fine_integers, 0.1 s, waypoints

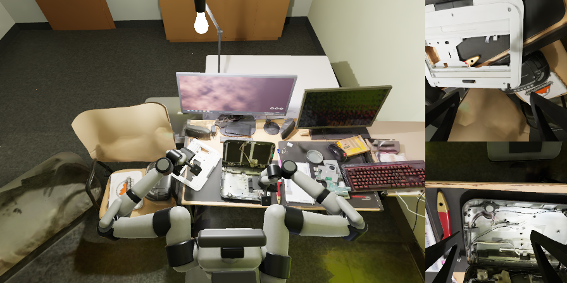R 306 -187 87, -1 -1 -100, 2 100 -1, 89. L 424 198 150, 21 3 -98, -79 60 -15, 90. Camera -130 43 1156, 57 0 -82, -2 -100 -1
30602,-18666,8697,-336,-31299,151,8918,42417,19783,14955,-13243,26213,-992,8954

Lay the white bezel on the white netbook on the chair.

30700,-18863,8697,-336,-31299,150,8918,42011,19611,14576,-13203,26217,-945,8225
